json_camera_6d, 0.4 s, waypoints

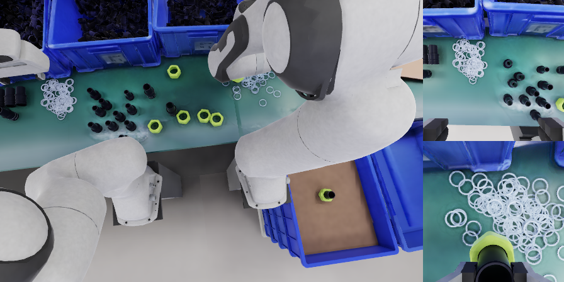R 101 -258 842, 0 25 97, 100 2 -1, 29. L -501 -167 615, 0 23 97, 99 -14 4, 78. Camera 865, 0 -23 -97
{"right": {"position": [0.101, -0.258, 0.842], "rotation": [0.025, -0.969, 0.248, 1.000, 0.024, -0.009], "gripper": 0.029}, "left": {"position": [-0.501, -0.167, 0.615], "rotation": [-0.147, -0.963, 0.225, 0.989, -0.142, 0.036], "gripper": 0.078}}

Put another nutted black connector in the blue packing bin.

{"right": {"position": [0.285, -0.234, 0.837], "rotation": [-0.035, -0.973, 0.228, 0.999, -0.035, 0.002], "gripper": 0.018}, "left": {"position": [-0.501, -0.167, 0.615], "rotation": [-0.146, -0.963, 0.224, 0.989, -0.142, 0.036], "gripper": 0.078}}
